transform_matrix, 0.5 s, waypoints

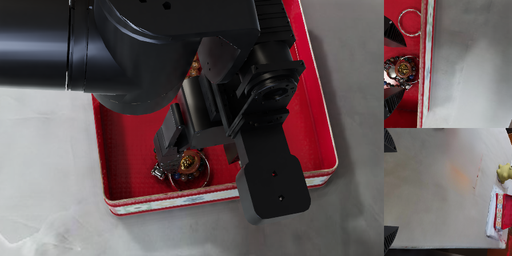R 376 -445 174, 77 28 -58, 36 -93 2, 94. L 332 -4 64, -11 18 -98, -23 95 20, 59. Camera 145 3 718, 32 0 -95, 0 -100 0
right matrix: 0.531 0.362 0.766 0.376 0.225 -0.932 0.284 -0.445 0.817 0.021 -0.576 0.174; gripper: 0.094
left matrix: -0.967 -0.228 -0.113 0.332 -0.245 0.953 0.178 -0.004 0.067 0.200 -0.977 0.064; gripper: 0.059

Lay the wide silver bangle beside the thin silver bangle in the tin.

left matrix: -0.986 -0.157 -0.058 0.315 -0.168 0.927 0.337 0.001 0.001 0.342 -0.940 0.048; gripper: 0.060
